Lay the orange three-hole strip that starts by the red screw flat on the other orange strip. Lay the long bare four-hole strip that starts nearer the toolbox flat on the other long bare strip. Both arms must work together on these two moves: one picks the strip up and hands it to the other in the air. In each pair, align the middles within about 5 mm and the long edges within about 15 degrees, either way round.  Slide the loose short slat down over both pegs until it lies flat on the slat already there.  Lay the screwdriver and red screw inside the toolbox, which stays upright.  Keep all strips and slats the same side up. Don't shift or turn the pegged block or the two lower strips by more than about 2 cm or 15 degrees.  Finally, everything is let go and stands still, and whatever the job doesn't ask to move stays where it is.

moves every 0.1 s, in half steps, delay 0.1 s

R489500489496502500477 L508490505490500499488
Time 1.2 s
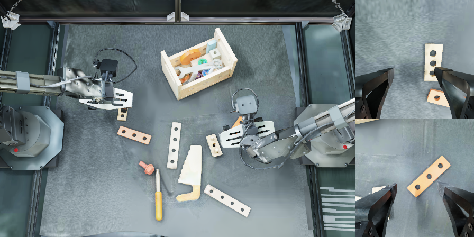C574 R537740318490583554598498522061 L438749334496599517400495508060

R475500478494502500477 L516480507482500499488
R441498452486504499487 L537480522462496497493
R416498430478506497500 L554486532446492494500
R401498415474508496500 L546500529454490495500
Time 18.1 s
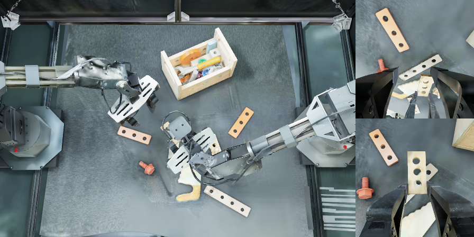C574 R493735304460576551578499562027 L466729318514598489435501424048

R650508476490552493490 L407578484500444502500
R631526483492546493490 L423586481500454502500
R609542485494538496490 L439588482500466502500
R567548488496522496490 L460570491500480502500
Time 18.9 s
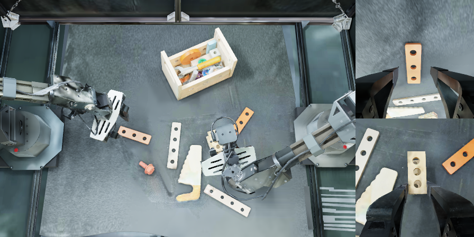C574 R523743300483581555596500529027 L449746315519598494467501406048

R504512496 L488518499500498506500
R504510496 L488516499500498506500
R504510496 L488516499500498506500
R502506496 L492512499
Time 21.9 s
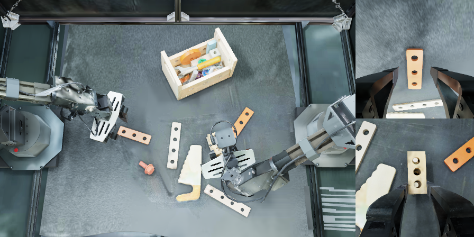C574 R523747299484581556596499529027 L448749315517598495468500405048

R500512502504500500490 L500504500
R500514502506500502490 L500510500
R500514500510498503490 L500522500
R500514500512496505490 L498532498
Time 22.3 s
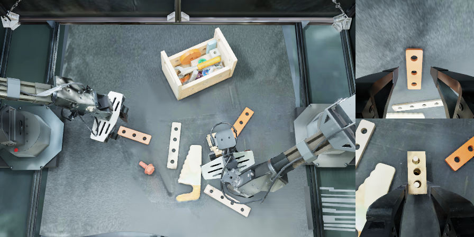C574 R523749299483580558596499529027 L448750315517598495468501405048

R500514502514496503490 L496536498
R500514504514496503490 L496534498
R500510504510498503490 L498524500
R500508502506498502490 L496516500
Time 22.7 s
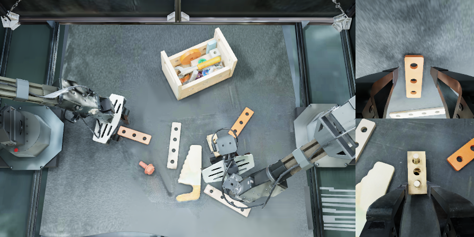C574 R523752298481575563595499530027 L448755315517598495469500405048

R500504502 L496508498
L496504500
hold
hold
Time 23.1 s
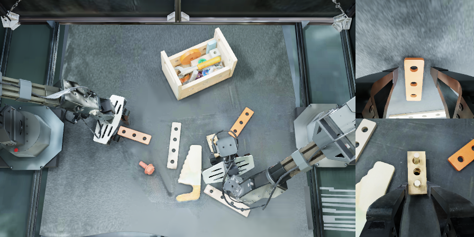C574 R523752298480574564595500531027 L448756315517598495469500405048

hold
hold
hold
hold
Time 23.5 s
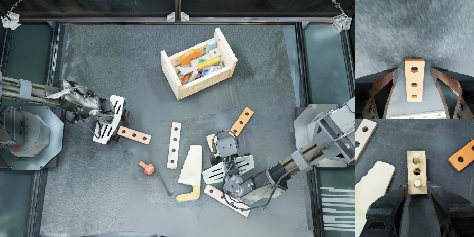C574 R523752298479574564595500531027 L448756315517598495468500405048

hold
hold
R502500502502502500524 L500500500500500500460
R500500502500502500524 L500500500500500500460
R500500502500502500520 L500500500500500500465
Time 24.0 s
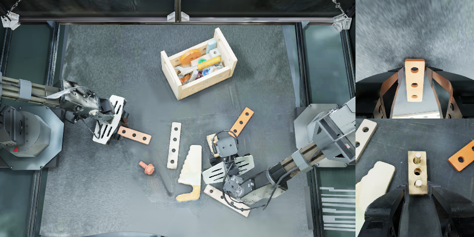C574 R523752298479573565595499531037 L448757315517598495468500405031

L500500500500500500472
R498496502 L500500500500500500472
R498496500 L500500500500500500472
R498478498
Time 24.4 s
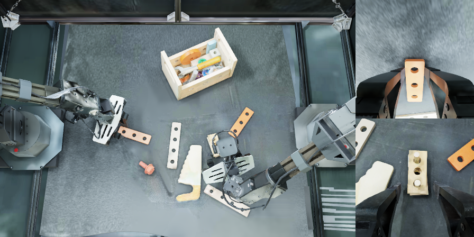C574 R523753299480574565595499531049 L448757315517598495468500405028

R496462496500498500500
R474420492494482500500 L500484498
R452388493488468499500 L500470500
R418386501482450499500 L516434501500504500490
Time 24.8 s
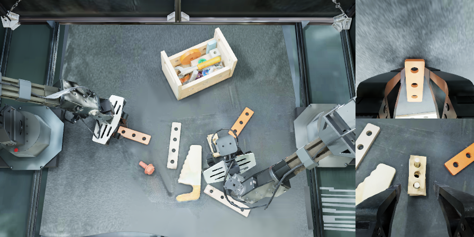C574 R522745299478574563593496537049 L447756314516599494467500405028

R395400509478436497500 L534404504500506498490
R381424516476430494500 L568402509500514496490
R376440520476430492500 L594414510500520496490
R384466520480444495500 L600434511500522496490
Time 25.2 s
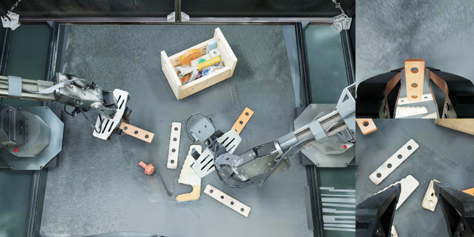C574 R506732301464583543571494571049 L453743315515599493461499408028

R392482521484456499500 L590452510500520498490
R415510516490474501500 L568466509500514498490
R433524516494490504500 L550474507500508496490
R453520509498496504500 L528482506
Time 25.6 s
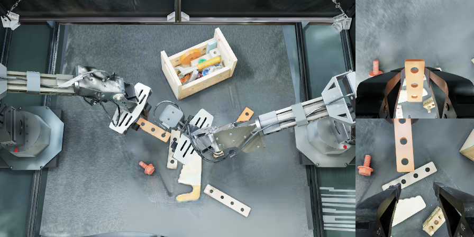C574 R491732307460587527552497585049 L466736316514599491450499413028

R464512504 L518486505
R474498498500498506500 L512488505
R480492497500498506500 L514486503
R484488499500498506500 L514486503
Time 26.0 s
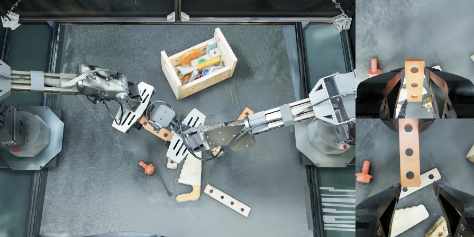C574 R487736308460588527551497586049 L467736316513599491450499414028

R486488497 L512488503
R486488499 L508490503
R486486497 L506492502
R488488497 L504496502
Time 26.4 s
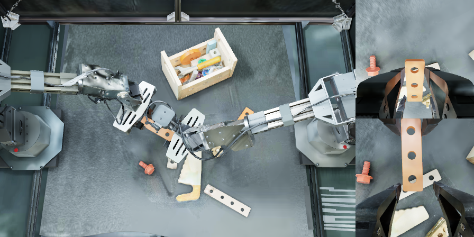C574 R487735308459587527551498586049 L469735316515598491450500414028

R492492497 L502496502
R496496500
R498496500
hold
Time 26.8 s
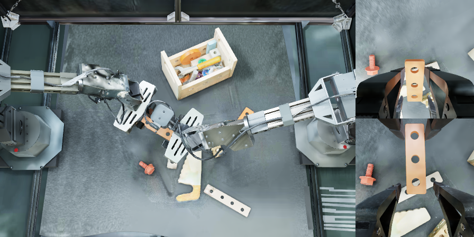C574 R485735308458587526551499586049 L469735316515598491450500414028

hold
R500498500500500500460
R500498500500500500460
R500498498500500500464
R500498500500500500472
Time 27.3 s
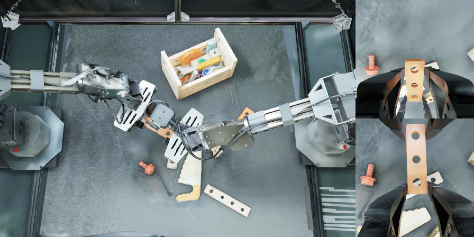C574 R485734308457587526551499586029 L469734316515598491450500413028

R502500500500500500472
R502500500500500500472
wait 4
L500500500500502500521
L500500498500500502521
L500500500500500500518
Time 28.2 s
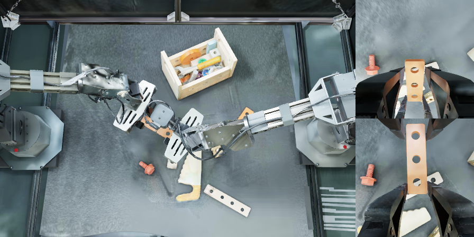C574 R485734308457587526551499586029 L469734316515598491450500414038

L500500498
R508500495 L498496502
R517500489 L496494504
R537502482500506498490 L487482509
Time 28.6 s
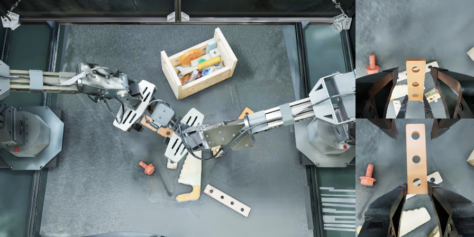C574 R486734308457587527551499586029 L469734316516598491450500414048

R554502478500514500490 L479472511
R575504483500540500490 L481472511504514506500
R591508492502562498490 L489476509505528510500
R606512509504586496490 L512494497509546515500
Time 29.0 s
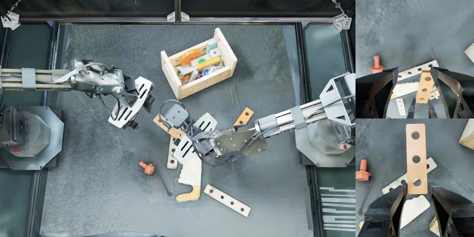C574 R496734306462587533567501574029 L467729317514599491445500417048

R617514518504600496490 L529514486513556517500
R623516522504608494490 L540530475515560517500
R625520524505610492490 L544534469517560515500
R625528524503612492490 L546538471517560513500
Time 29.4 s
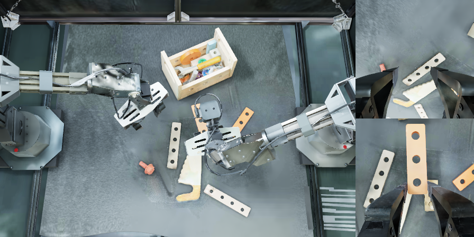C574 R515736310489587548598503518029 L472730315504600496421501439048

R625538524501612490490 L548540475519560511500
R609554523501596490490 L550542475519558509500
R591564522501580490490 L550542475522558507500
R563562512501546490490 L548544475522558505500
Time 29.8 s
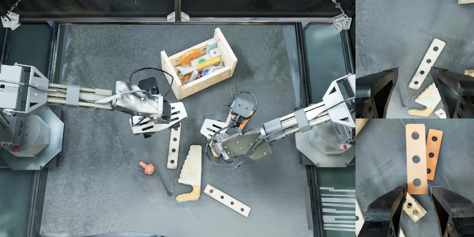C574 R533742314520588543589503454029 L480736310499600507404501472048

R538554507501522490490 L548548477520556503500
R524536502501508490490 L539550481518546503500
R518522499501502490490 L533548486514536501500
R516514501503502492490 L521538491510522501500
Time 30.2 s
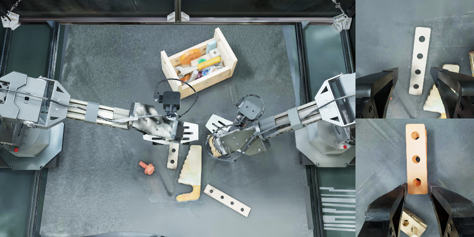C574 R537748315527588539581501441029 L487744306500598517400500503048

R516512501503502492490 L512528499506512498500
R516512501503500492490 L506516500504506500500
R514514501501500492490 L502510502
R510508501500500494490 L498508502
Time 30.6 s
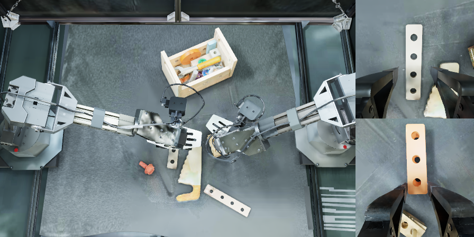C574 R538749315528588539581501441029 L490748305502598520400500510048

R508504501 L500504500
R506502500
R504502500 L500504502
hold
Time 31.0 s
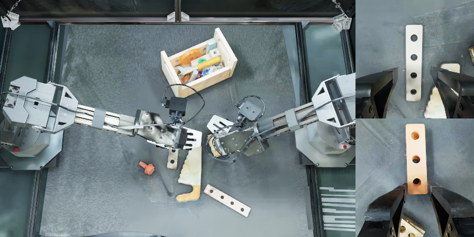C574 R539750315530587540580499441029 L490748305502598520401500510048

hold
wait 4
R500506500 L500510500
R498510502 L500518500
R496518502 L498534500
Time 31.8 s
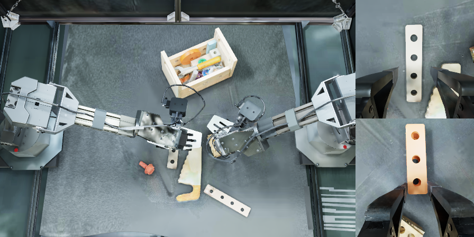C574 R539750315530587539580499441029 L490749305502598521401500511048

R498524502 L496544500
R498522502 L494542500
R498516502 L494530500
R498508504 L492518499
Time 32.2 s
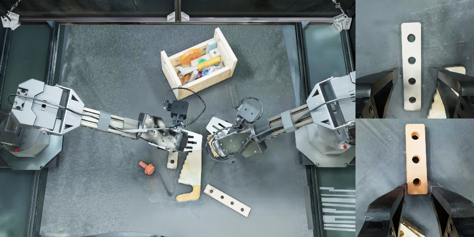C574 R539754315530587539581498441029 L490755305503598521401500512048

R498504504 L492510499
R498502504 L492506501
L494506502
L494504502
L494502500
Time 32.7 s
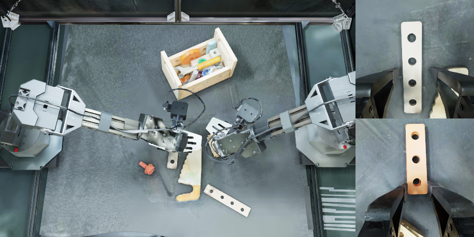C574 R539754315530587539581498441029 L490756305502598521401500512048

hold
hold
hold
hold
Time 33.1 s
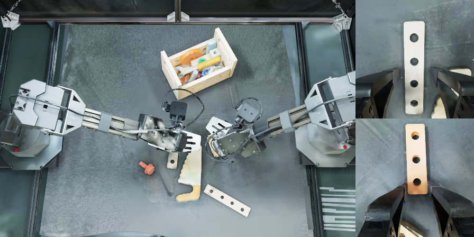C574 R539755315530587540581499441029 L489757305502598521401499511048

hold
R500500500500500502522 L500498500498500498460
R500500498500500502522 L500498500498502498460
R500498498500502500518 L500500500500500500465
L500498500500500500472
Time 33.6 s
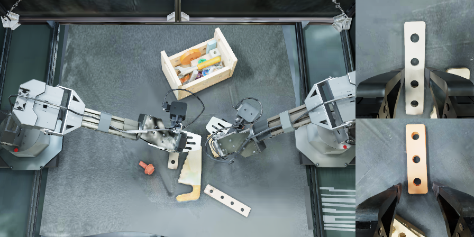C574 R539755315530587539580499441048 L490757305503598521401501511028

L498498500500500502472
L498500500500500500472
R498482496
R498464496500498500500
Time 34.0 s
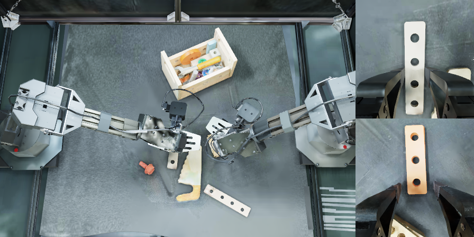C574 R539754315531587540580499440049 L489757305502598521401500511028

R499422482504480500500 L502482500
R500388470506464498500 L502464500
R508394446514432495500 L502426496500478500490
R515416433520410493500 L507392490498458496490
